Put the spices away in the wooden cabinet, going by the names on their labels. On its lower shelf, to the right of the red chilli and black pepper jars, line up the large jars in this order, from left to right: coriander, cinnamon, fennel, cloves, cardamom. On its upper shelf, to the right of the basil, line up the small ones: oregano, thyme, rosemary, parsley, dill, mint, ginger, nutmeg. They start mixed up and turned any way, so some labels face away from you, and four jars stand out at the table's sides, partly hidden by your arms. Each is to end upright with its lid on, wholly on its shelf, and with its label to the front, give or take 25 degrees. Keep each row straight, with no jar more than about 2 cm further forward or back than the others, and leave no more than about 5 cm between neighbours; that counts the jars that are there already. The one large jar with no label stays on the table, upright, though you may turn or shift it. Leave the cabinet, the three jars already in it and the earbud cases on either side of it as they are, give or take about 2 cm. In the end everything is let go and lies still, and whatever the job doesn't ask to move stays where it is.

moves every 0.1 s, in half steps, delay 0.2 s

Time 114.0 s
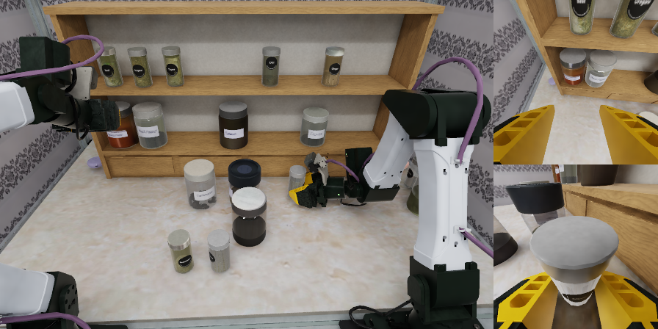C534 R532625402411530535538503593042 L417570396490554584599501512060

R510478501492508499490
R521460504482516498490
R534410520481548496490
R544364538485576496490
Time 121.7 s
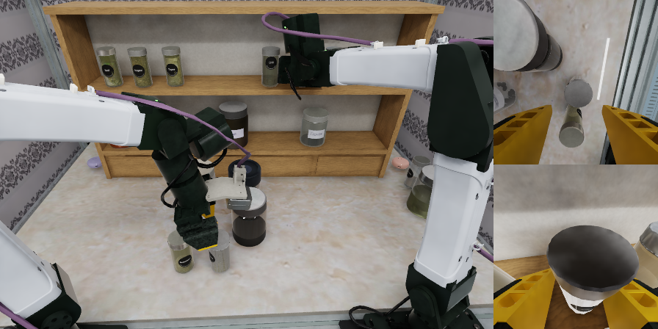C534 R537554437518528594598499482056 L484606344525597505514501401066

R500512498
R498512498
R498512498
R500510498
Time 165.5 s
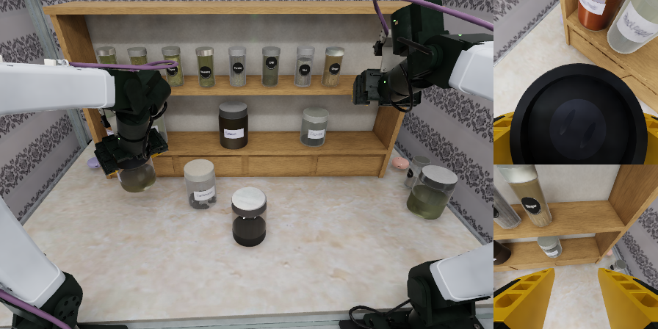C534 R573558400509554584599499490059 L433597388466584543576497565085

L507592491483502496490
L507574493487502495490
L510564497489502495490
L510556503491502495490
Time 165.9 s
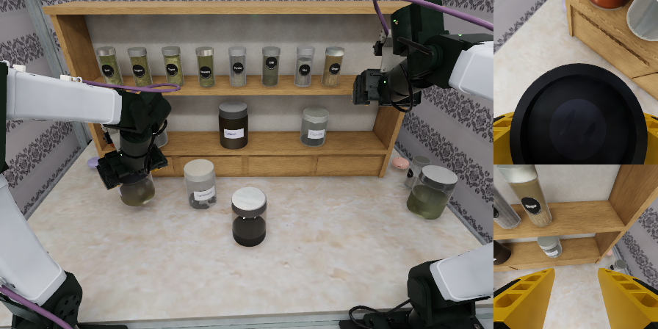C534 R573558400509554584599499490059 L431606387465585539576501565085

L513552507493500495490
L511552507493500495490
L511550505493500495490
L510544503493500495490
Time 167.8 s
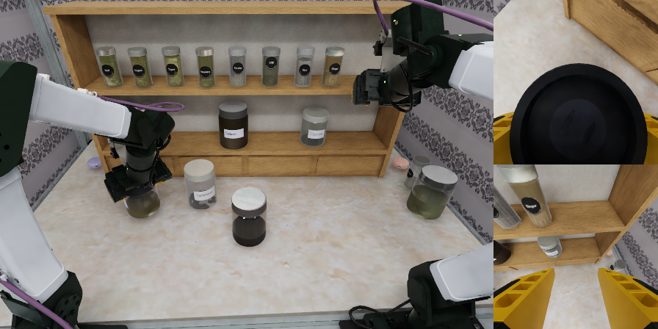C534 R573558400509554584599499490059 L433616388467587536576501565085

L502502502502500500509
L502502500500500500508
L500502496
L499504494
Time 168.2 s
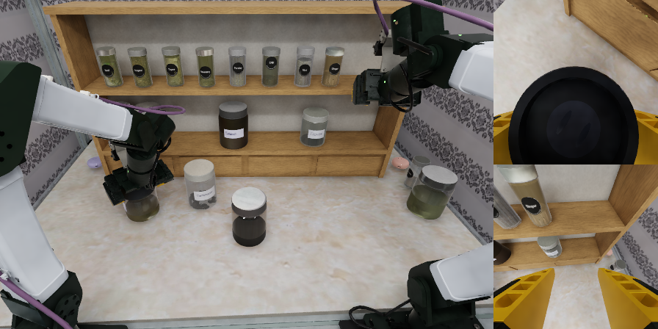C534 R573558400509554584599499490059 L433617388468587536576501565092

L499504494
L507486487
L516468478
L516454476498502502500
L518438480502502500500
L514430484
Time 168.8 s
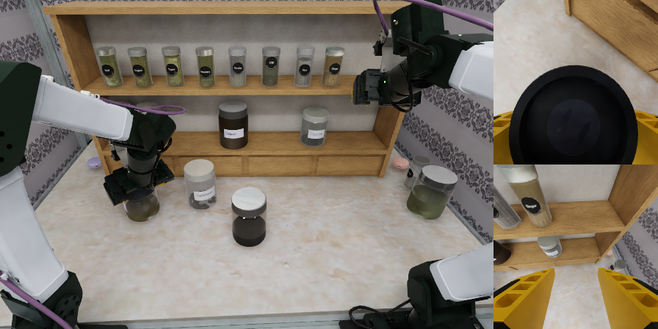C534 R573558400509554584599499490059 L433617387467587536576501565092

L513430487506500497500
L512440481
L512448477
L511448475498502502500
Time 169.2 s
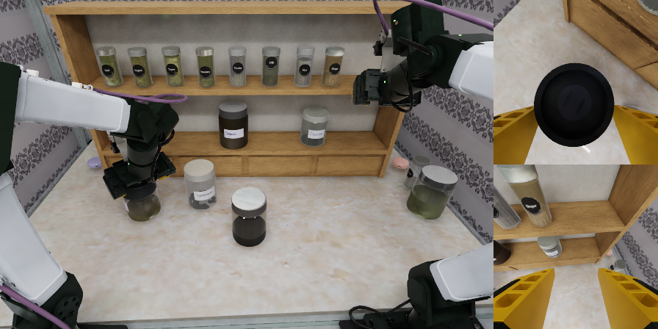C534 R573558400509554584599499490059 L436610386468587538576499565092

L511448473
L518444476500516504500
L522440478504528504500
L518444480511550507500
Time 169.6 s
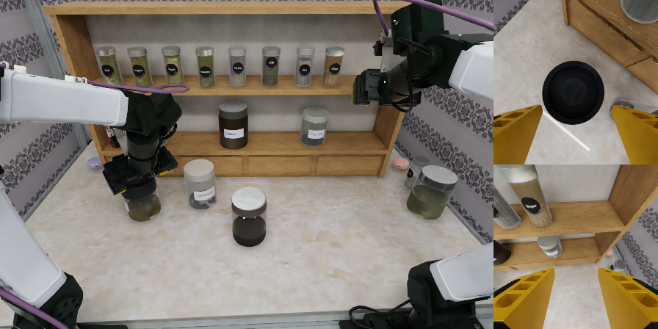C534 R573558400509554584599499490059 L438605384469586539576498565092

L512452483515570512500
L501478470514578515500
L503496468511580513500
L507502467511582509500
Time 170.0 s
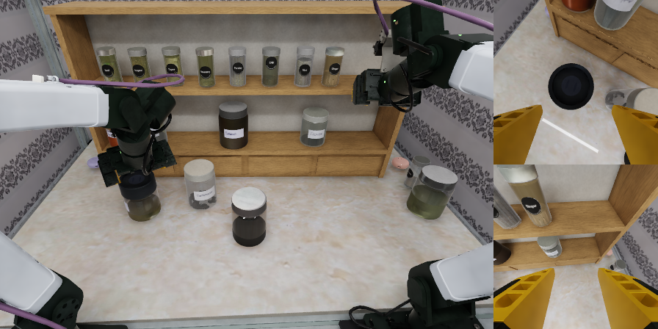C534 R573558400509554584599499490059 L439597380475582551588497547092

L511500467513586507500
L520498462517596504500
L528498457518604502500
L531500448522612500500
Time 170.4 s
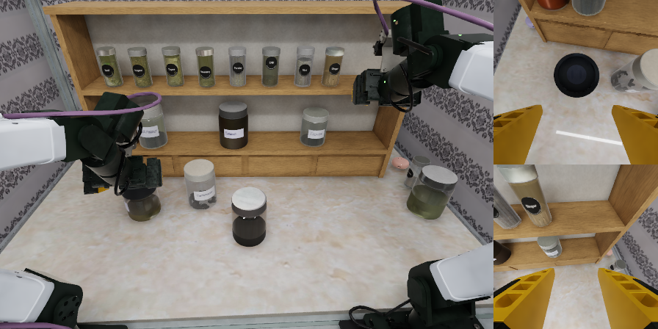C534 R573558400509554584599499490059 L436599373490579560599501514092

L534502440526618497500
L531494448530614497500
L530488459534612496500
L522486476536606498500
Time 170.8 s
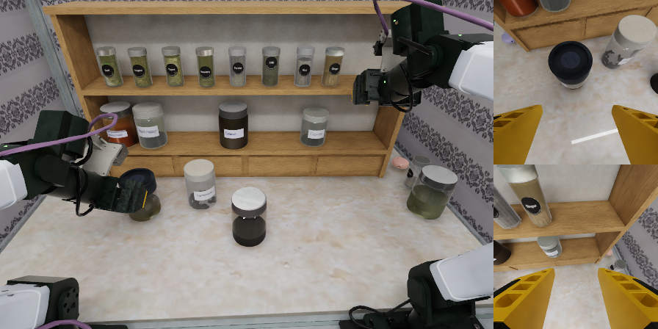C534 R573558400509554584599499490059 L432601365514575565597503476092

L513490487538602498500
L509496505529594491500
L503486524527588487500
L503474546524578483500
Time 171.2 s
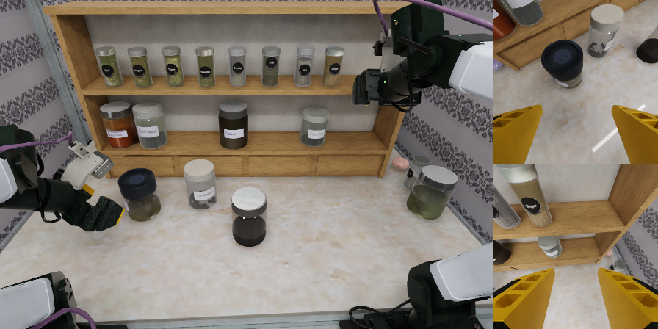C534 R573558400509554584599499490059 L426604362537570561581508442092

L506476552520570478500
L513472547515560474500
L516474539507552471500
L522472532505546471500
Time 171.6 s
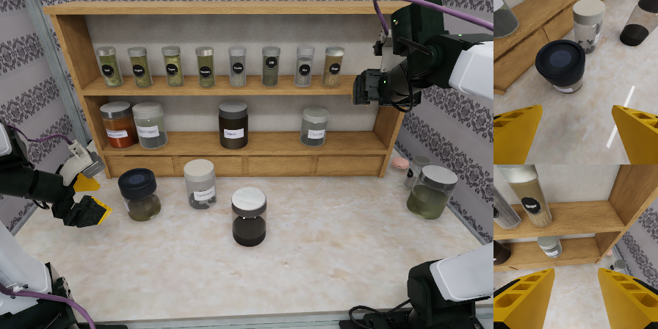C534 R573558400509554584599499490059 L421607371558568545557506418092

L523470530503540470500
L525478527499530470500
L523486528495520470500
L526482513495510472500
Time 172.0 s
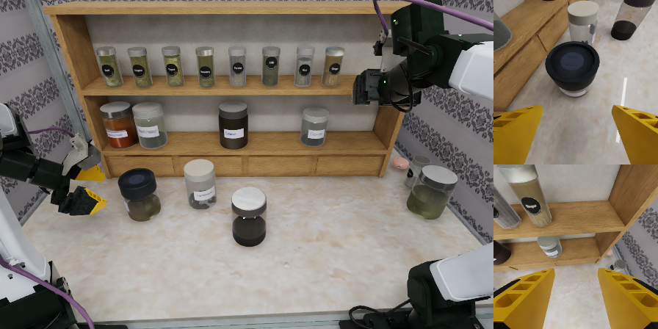C534 R573558400509554584599499490059 L418608379569565532538505408092

L528476503495506474500
L532470495497502474500
L530468495497500476500
L530470495497500476500
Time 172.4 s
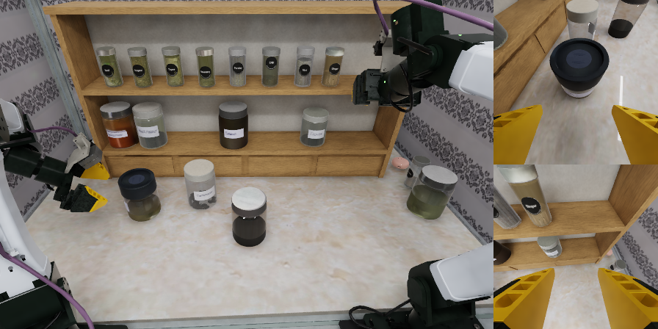C534 R573558400509554584599499490059 L417610382572564527532504405092

L530470495495500476500
L528472495496500478500
L522478496496500480500
L515486494496498484500
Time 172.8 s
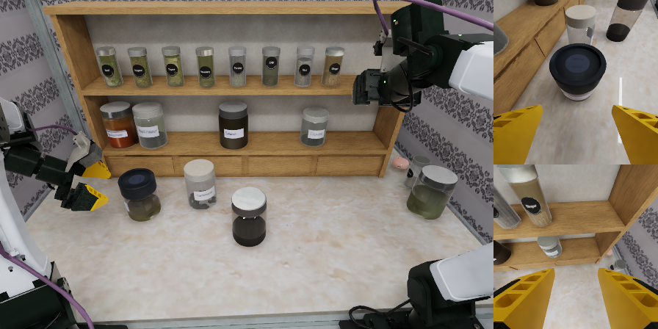C534 R573558400509554584599499490059 L419609382574562526531503405092

L510492495497498490500
L504494498
hold
hold
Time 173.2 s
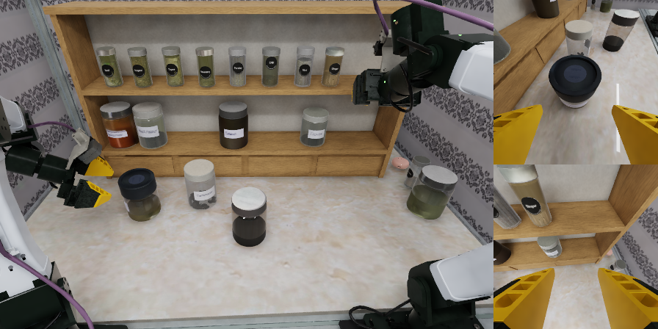C534 R573558400509554584599499490059 L421606382578557526532500405092

hold
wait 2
L507514523515498490500
L515526547532498478500
L530548551535498470500
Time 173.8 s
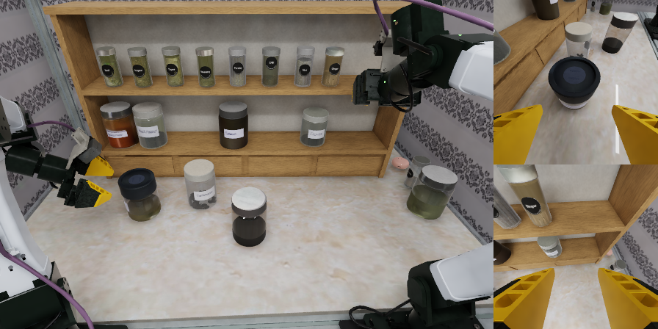C534 R573558400509554584599499490059 L422606382579556526532499405092

L543564544533500466500
L550564531525500469500
L547556527523500471500
L538546520518500476500
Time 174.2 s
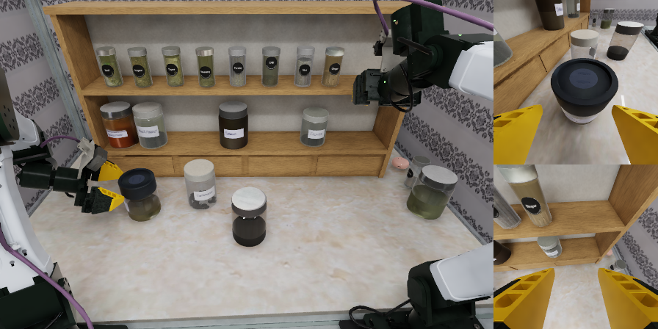C534 R573558400509554584599499490059 L427613387586540531533502406092

L534542513512500481500
L526534501502500486500
L525530491495502488500
L515522490495500492500
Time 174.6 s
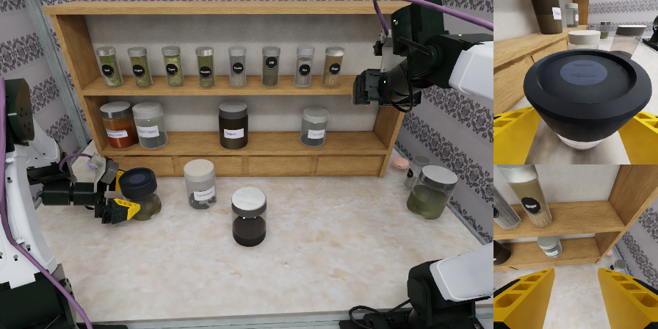C534 R573558400509554584599499490059 L433620389591528532532503405092

L509516493
L505512493
L506510495
L506510495
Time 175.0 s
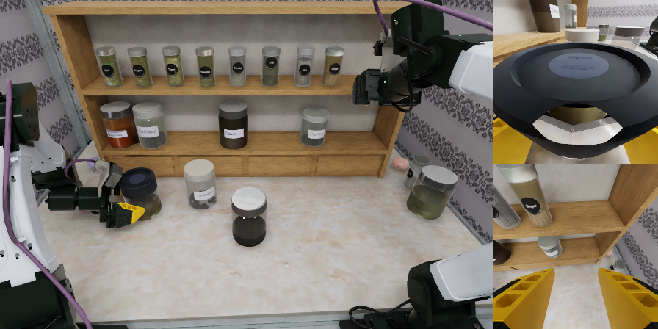C534 R573558400509554584599499490059 L435622388592526530532500405092

L504510496
L504508498
L502504500
L502504500500500500460
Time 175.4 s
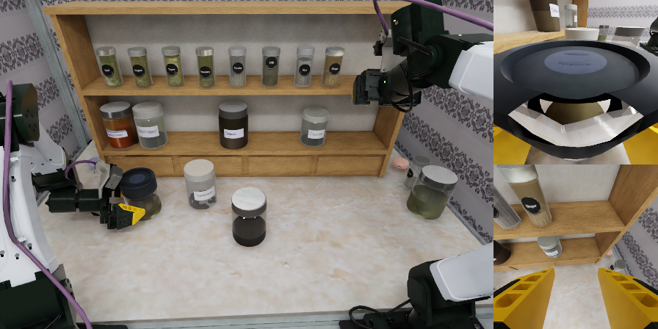C534 R573558400509554584599499490059 L436623388592525531532499405092

L500502500500500500460
L500502500498500500460
L500502500498500500460
L500502498498500500460
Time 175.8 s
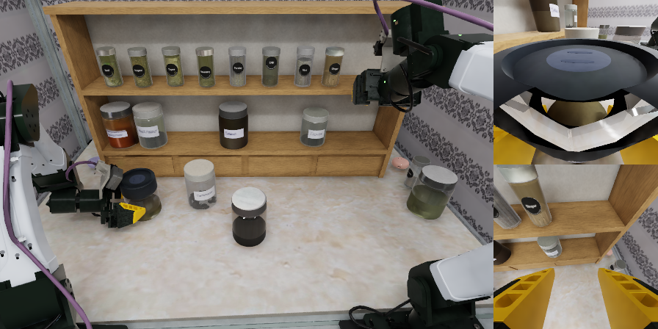C534 R573558400509554584599499490059 L436623388592525531532500405080

L502470496496500498490
L503436494494500497490
L502428496496500498490
L500420502500500502490
L497426508506500501490
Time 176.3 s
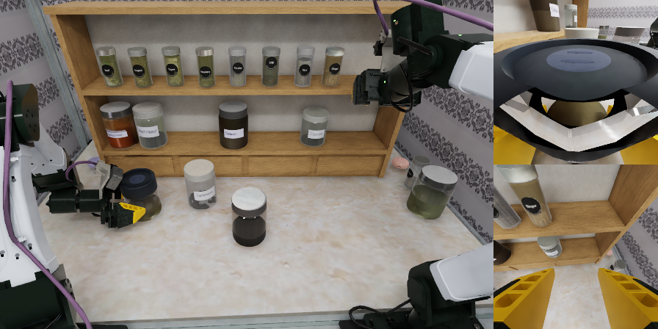C534 R573558400509554584599499490059 L436623387592525530532498405080

L497436510508500499490
L497446510506500499490
L497450508508500499490
L497450510508500499490
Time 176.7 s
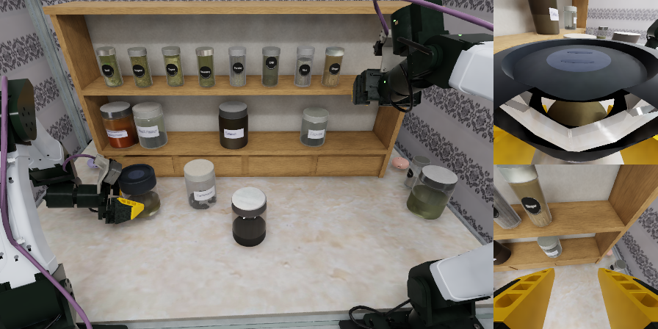C534 R573558400509554584599499490059 L436619386592527530532496405080

L497450510510500499490
L497454510510498499490
L500466504508498499490
L500480502
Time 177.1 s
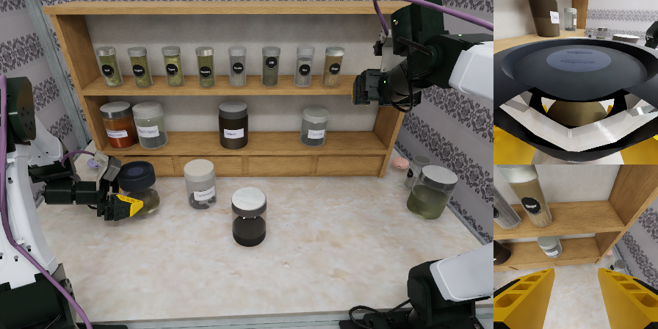C534 R573558400509554584599499490059 L436617387592527529531496405080

L500494502
L500500500497498494490
hold
hold
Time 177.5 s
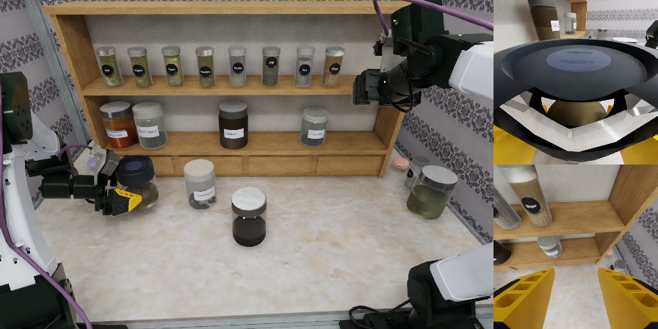C534 R573558400509554584599499490059 L436613387591527530531500405080

L500504502
L500506502
L500506500
L500506500
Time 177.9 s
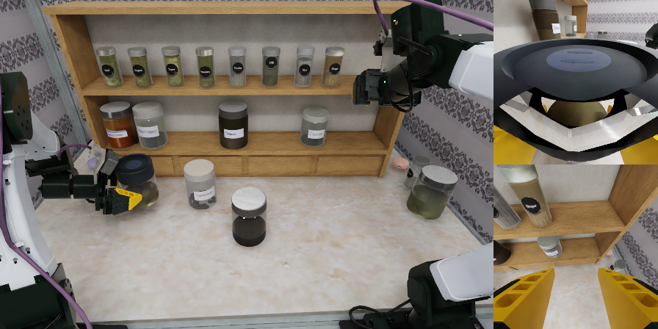C534 R573558400509554584599499490059 L436612388592526531532499405080

L500506500
L496502517498492500490
L492496535500484500490
L494480537502478500490
L499460532506474503490
L503438530513474505490
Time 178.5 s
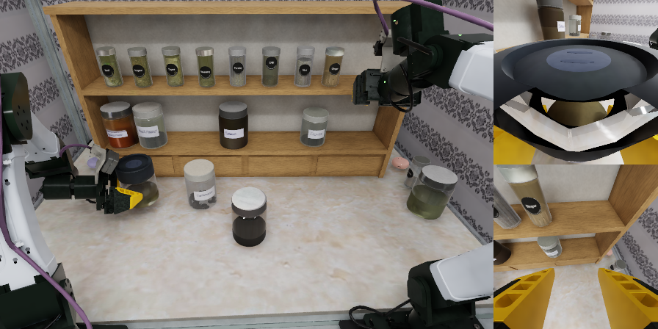C534 R573558400509554584599499490059 L435614389591526534536495407080

L503430530517472504490
L499432532513466507490
L496436535511458507490
L492430537505440508490
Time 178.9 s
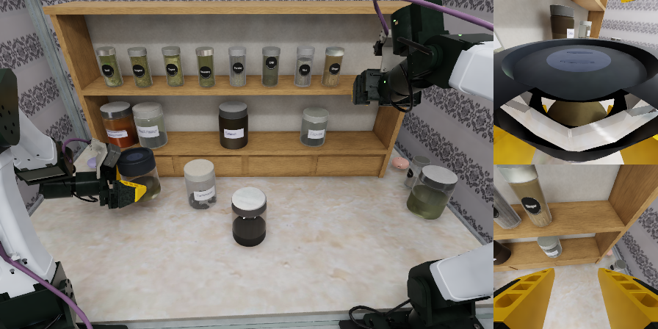C534 R573558400509554584599499490059 L438608389586525544547491412080

L488420537503422508490
L485412534507408511490
L482402534512400515490
L476402541522402520490
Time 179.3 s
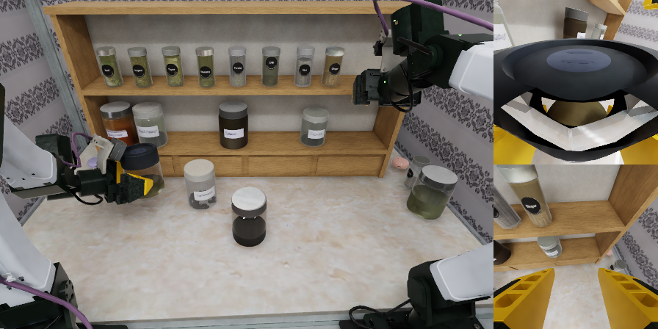C534 R573558400509554584599499490059 L441603387575531558565482426080

L469406546528404521490
L463418550532406517490
L459422551534406513490
L458418555539404508490
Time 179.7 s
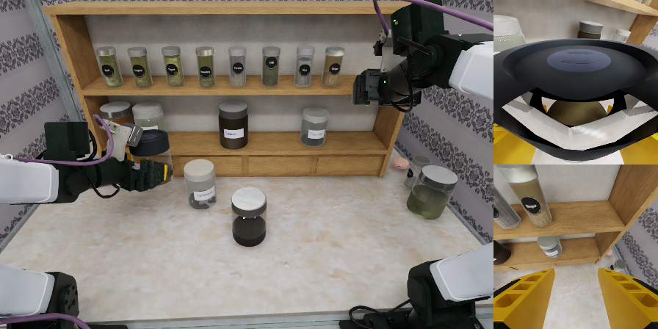C534 R573558400509554584599499490059 L448594386552537577585489448080

L456402557547404503490
L458396563550400499490
L463394570552398494490
L480384581555402492490
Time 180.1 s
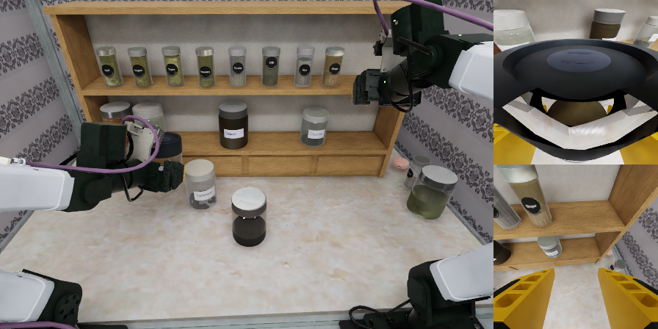C534 R573558400509554584599499490059 L454597387528545585595499470080

L499372585563406487490
L514372597564424481490
L525382604560442478490
L505396602554456476490
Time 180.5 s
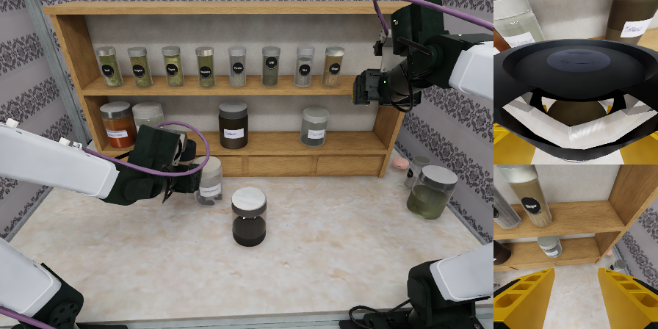C534 R573558400509554584599499490059 L460602393500547588599512493080

L490404594550466479490
L477400571548468479490
L472394555548470481490
L479388545550472481490
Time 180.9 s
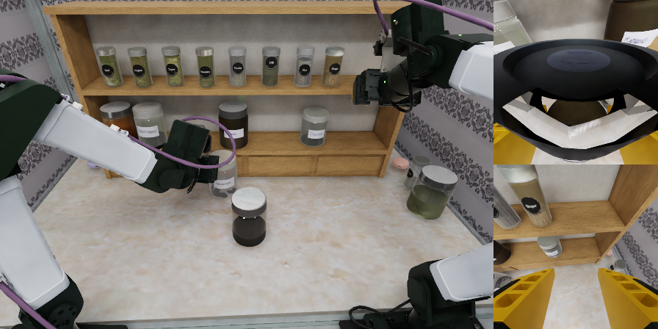C534 R573558400509554584599499490059 L466604403494546589599512500080

L480388540550474481490
L480390540550474481490
L480390540550472481490
L480394538548474481490
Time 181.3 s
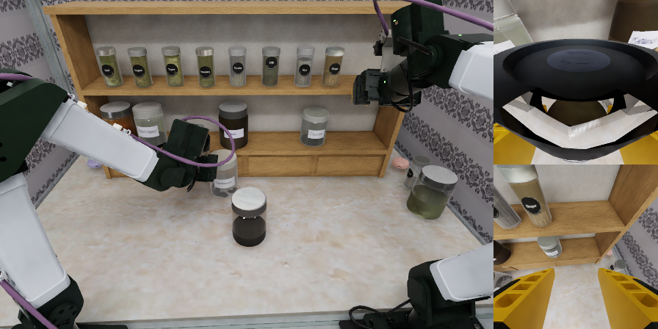C534 R573558400509554584599499490059 L465604404493545589599512501080

L478404535544474483490
L476420525537476486490
L478436518531480489490
L483446514525484489490
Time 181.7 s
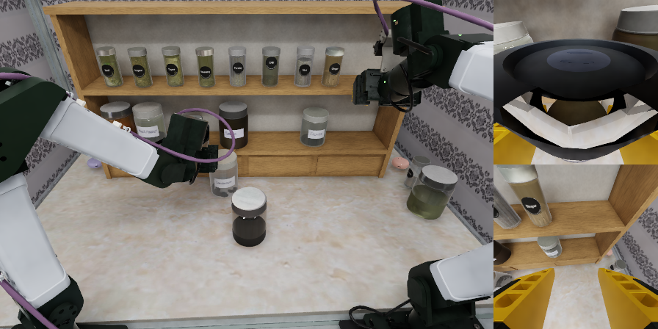C534 R573558400509554584599499490059 L465598407492538592600508506080

L489454511521488490490
L495464509517492492490
L499472506513496493490
L502480504509498493490
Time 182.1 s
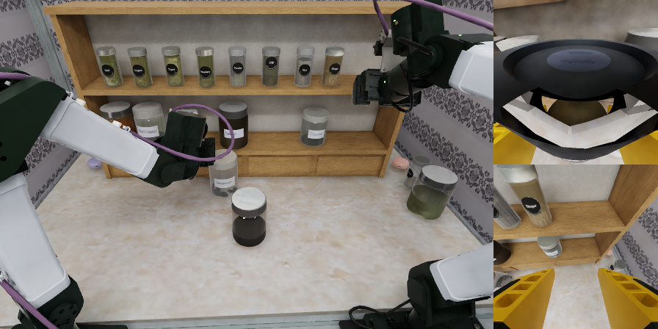C534 R573558400509554584599499490059 L463593409486531594599506513080

L504488502506500495490
L504496500
L504500500
L504502498
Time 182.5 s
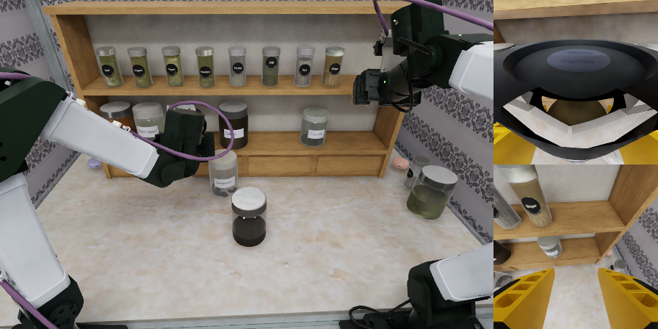C534 R573558400509554584599499490059 L462590410484526595599503516080

L504502498
L504502498
L504504498
L504504498
L502502498
hold
L498504520498504500490
L496506541500506500490
L497510551
L497520551498504502490
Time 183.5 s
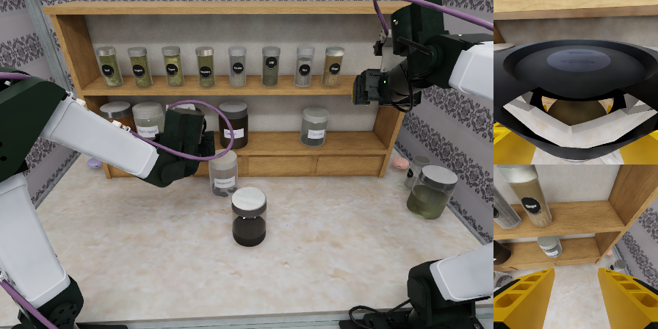C534 R573558400509554584599499490059 L462590410485525595599501515080

L504526542496504504490
L508524537496506504490
L506520538498506502490
L502520538500506502490
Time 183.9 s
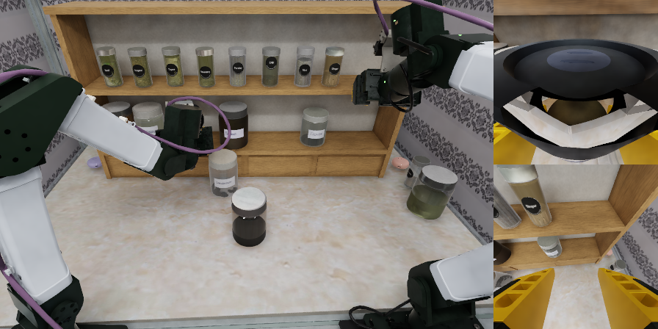C534 R573558400509554584599499490059 L461591416484526595599500517080

L501526544498506504490
L503536548496506504490
L504542552495506507490
L502546552495506507490
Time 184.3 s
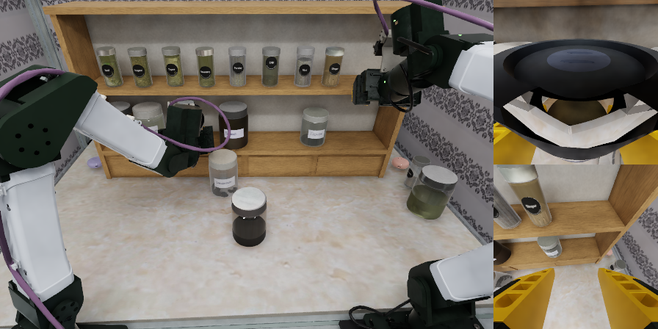C534 R573558400509554584599499490059 L461593422485526595599500516080

L501544550495504507490
L501540546495504507490
L502536540494506505490
L502538534493506507490
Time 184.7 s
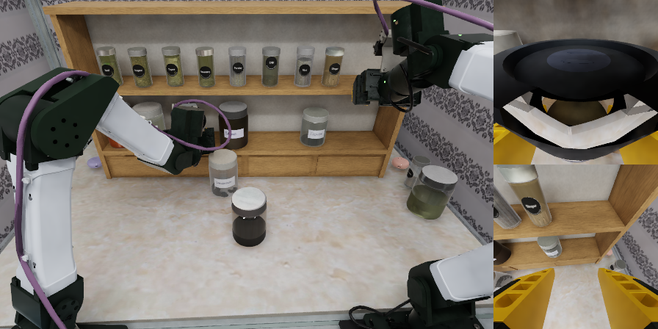C534 R573558400509554584599499490059 L460598429484528595599501516080

L503540530491504507490
L503542530491504507490
L502524520494504505490
L501506510498504504490
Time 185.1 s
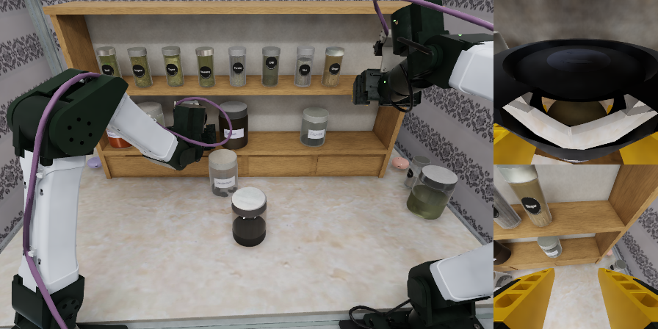C534 R573558400509554584599499490059 L461598435484526595599500517080

L498506504496504504490
L500508504496504504490
L498508504496504504490
L498508504496504504490
L498508504496504504514
L500508504496504504513
